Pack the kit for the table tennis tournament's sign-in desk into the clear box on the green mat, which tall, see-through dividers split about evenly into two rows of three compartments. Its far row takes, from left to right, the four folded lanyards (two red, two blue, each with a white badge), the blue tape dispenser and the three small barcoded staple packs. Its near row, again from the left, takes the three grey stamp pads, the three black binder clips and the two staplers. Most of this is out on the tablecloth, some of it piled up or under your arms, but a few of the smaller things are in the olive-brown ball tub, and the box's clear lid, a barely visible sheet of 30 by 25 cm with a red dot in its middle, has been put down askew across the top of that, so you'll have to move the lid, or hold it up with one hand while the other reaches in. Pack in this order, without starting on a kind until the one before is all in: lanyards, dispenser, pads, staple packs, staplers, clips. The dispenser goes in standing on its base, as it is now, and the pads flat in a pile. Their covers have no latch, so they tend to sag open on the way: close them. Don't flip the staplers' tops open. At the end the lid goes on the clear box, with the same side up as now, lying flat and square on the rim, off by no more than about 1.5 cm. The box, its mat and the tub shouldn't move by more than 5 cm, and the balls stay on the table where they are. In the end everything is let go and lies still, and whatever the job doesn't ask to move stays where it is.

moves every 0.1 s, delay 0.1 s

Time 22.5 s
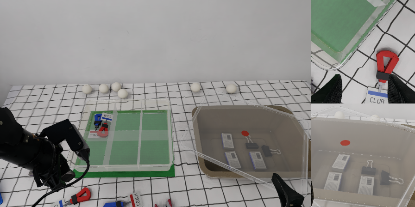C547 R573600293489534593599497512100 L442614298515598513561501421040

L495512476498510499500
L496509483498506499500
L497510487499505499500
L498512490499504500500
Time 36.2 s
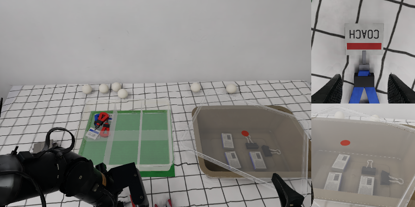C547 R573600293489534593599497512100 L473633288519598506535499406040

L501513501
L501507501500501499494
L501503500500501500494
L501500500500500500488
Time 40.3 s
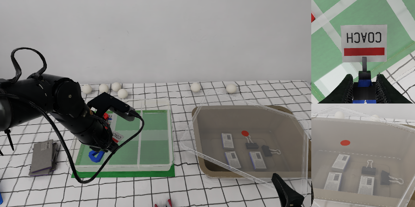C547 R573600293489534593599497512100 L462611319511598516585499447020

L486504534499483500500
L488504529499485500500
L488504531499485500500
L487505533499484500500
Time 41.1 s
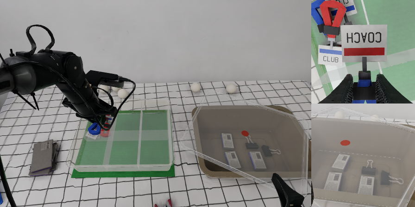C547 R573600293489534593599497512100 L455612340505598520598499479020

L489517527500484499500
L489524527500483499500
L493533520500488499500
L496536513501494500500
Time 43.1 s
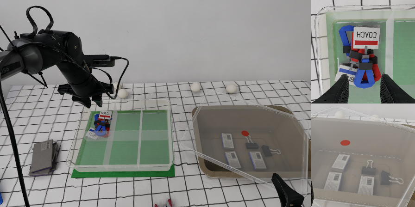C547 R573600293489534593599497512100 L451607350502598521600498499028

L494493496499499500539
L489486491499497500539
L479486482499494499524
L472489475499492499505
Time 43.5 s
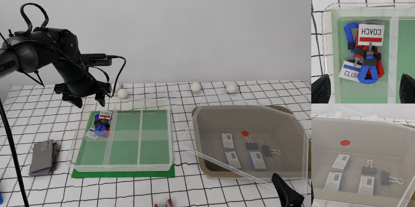C547 R573600293489534593599497512100 L448604348501598520600498502066

L471496473498492499500
L470501472497491499500
L470502471497491499500
L471502471498491498500
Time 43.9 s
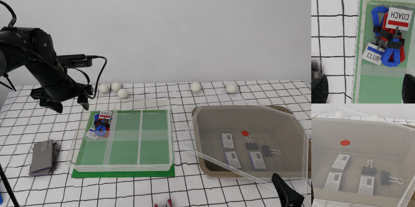C547 R573600293489534593599497512100 L436602339499598519599499512066

L471502471498491498500
L471503471498491498500
L473503473499492498500
L472503473499492498500
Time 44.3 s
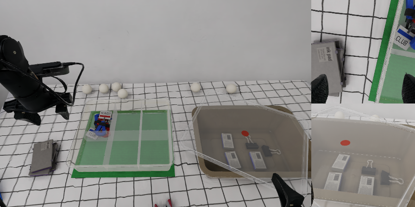C547 R573600293489534593599497512100 L425602329497599516597499523066

L472503473499491498500
L472503474499491498500
L472503473499491498500
L472503472499491498500
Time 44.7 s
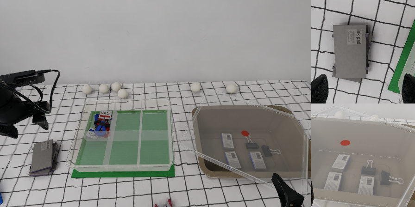C547 R573600293489534593599497512100 L415601320496599515594499533066

L473503473499492498500
L473503472499492498500
L472504471498492498500
L474504471498492498500
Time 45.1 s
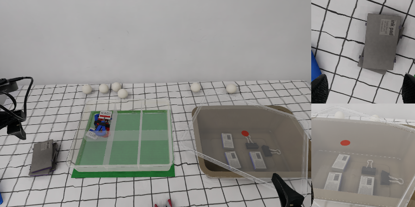C547 R573600293489534593599497512100 L404601312495599514591499543066

L474506471498491498500
L473508471498491498500
L474509472498491498500
L475513474499492498500
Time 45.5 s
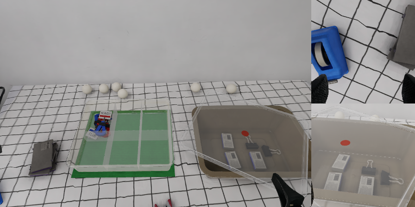C547 R573600293489534593599497512100 L393603302494599510585500552066

L478516477500493498500
L481517482500493498500
L485516487500494499500
L492513493500496498500
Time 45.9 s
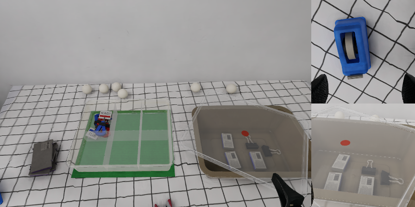C547 R573600293489534593599497512100 L386606295493599509581500559066

L496515496500497498500
L498517498500497498500
L499519499500497498500
L499517499500497498500
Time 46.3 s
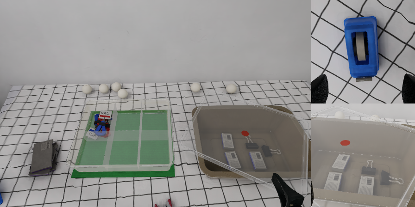C547 R573600293489534593599497512100 L384609293493599509579500561066

L499516499500497498500
L500515499500497498500
L500515500500497498500
L500514500500497498500
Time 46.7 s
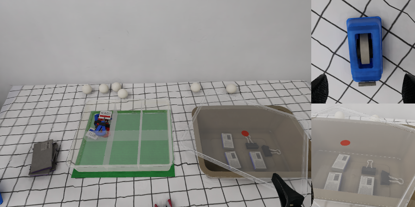C547 R573600293489534593599497512100 L383612293493599508578500562066

L501511500501497498500
L502509500
L503507500
L503506501
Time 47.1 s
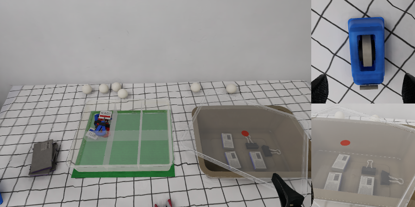C547 R573600293489534593599497512100 L382614292493599509577500563066

L503506501
L503506501
L502505501
L501503501
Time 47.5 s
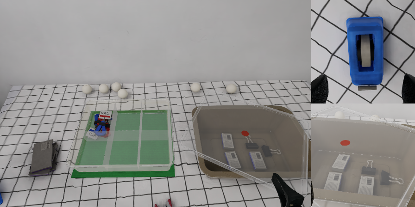C547 R573600293489534593599497512100 L383615293494599509577499564066

hold
hold
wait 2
L497509503
L494518507500499500500
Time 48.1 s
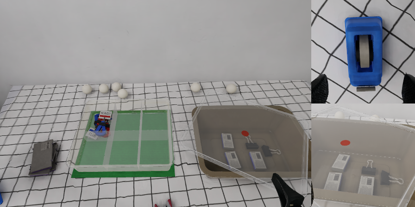C547 R573600293489534593599497512100 L383616293495599509577498564066

L494528507500498501500
L495533506
L497531504
L499528503
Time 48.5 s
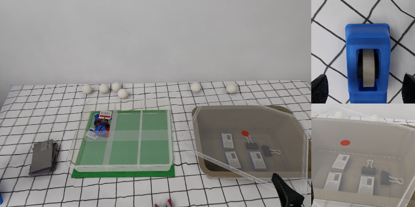C547 R573600293489534593599497512100 L381626294494600508575499566066

L500520503
L501515503
L501508503500501500460
L501503503500501500460
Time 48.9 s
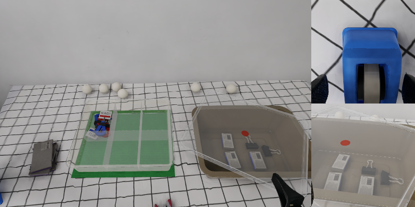C547 R573600293489534593599497512100 L381632294494599508574499567052

L501500502500501500460
L501500502500501500460
L501500502500501500460
L501500502500502500460
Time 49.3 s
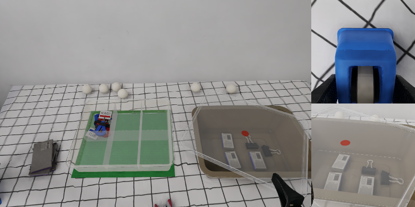C547 R573600293489534593599497512100 L381632294494599508574499567047

L501494502
L501489501
L502478501500502500490
L501466503500504501490
L506457507501506502490
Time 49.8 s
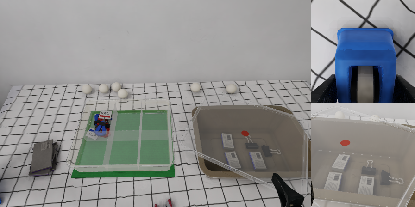C547 R573600293489534593599497512100 L382628294496600508575498567047

L511454510501508502490
L509466507500506502490
L504479503500504502490
L499489500
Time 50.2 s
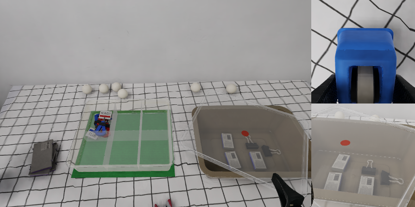C547 R573600293489534593599497512100 L386619297497600508579497561047

L496491501
L496491501
L496491501
L497493501
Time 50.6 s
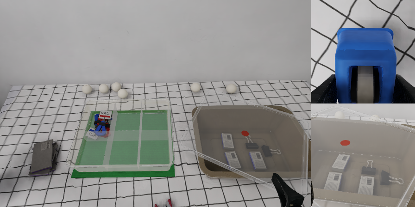C547 R573600293489534593599497512100 L385618297495600509579498561047

L498496500
L500498500
hold
hold
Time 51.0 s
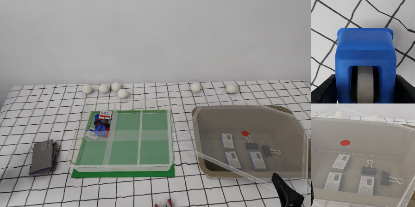C547 R573600293489534593599497512100 L385617297495599509580499560047

hold
hold
hold
L508491505500502500490
L516483510500504500490
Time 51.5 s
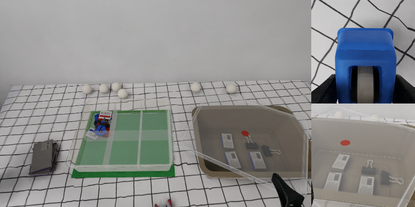C547 R573600293489534593599497512100 L385616297494599509580499560047

L526482516500506499490
L533487519499507499490
L534492519499506499490
L534495520500506499490
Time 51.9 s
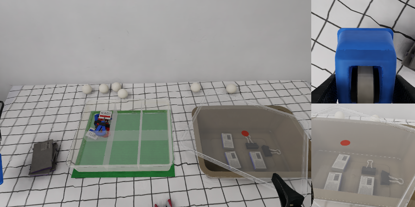C547 R573600293489534593599497512100 L395611303496600509585499553047

L535497520500506499490
L535498520500506500490
L536499521500506500490
L536500522499507500490
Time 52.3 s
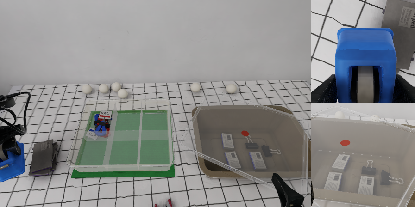C547 R573600293489534593599497512100 L407610310496599510589499546047

L535501521499507499490
L535503521498506499490
L536504521498506499490
L535504520498506500490
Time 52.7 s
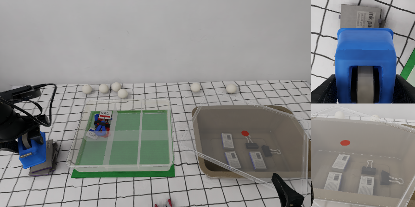C547 R573600293489534593599497512100 L419609318498599511592498539047

L535503520499506500490
L535503521499507500490
L534503521499507500490
L535504521498507500490
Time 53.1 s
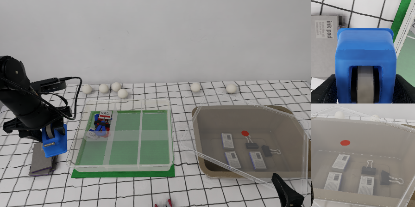C547 R573600293489534593599497512100 L431609325498599511595498531047

L535504521498506500490
L534504520498506500490
L535503520499506500490
L535503520499507500490
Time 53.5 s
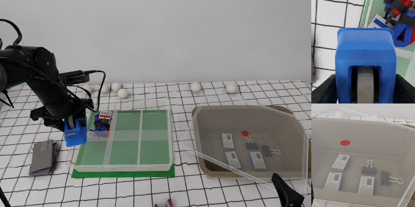C547 R573600293489534593599497512100 L443609333500599511597498523047

L534504520499507501490
L534504521498507501490
L535505521498507501490
L534505520499506501490
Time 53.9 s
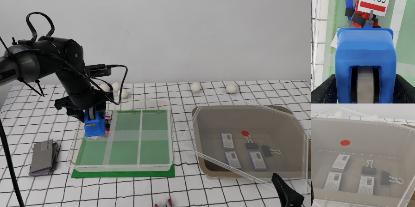C547 R573600293489534593599497512100 L455609340500599511599498515047

L534507520500507500490
L534508521501507500490
L533508521501507500490
L526521516500506501490
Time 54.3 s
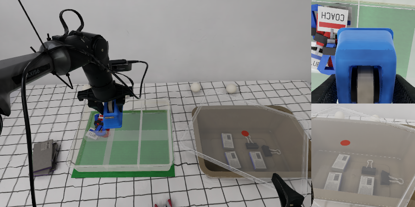C547 R573600293489534593599497512100 L467610347502599513600497507047

L519533511498505501490
L511534508497503501490
L506537507
L503538505
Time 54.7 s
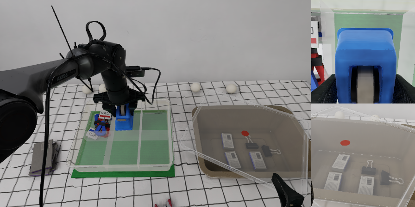C547 R573600293489534593599497512100 L472620350501600510600499503047

L502534504
L501531501
L501520500500501500514
L501511500500501500505
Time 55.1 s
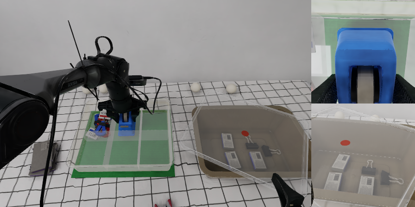C547 R573600293489534593599497512100 L472629350501599511600499503048

L501506500
L500506499
L500506499
L499506499
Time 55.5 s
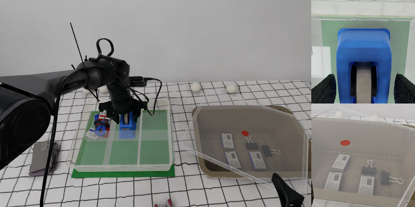C547 R573600293489534593599497512100 L472629351501599511600498503052

L499506499
L499501498
L499496497
L499486497
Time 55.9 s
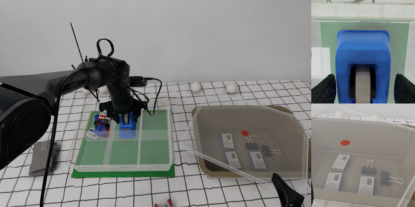C547 R573600293489534593599497512100 L472629351502599512600498503052

L499477497
L499466498501500500500
L499459498503500499500
L499469499
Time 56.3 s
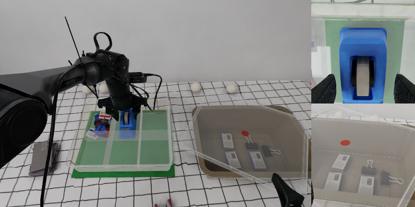C547 R573600293489534593599497512100 L472622351502599512600498503052

L499481499
L499491499
L499494499
L499495499
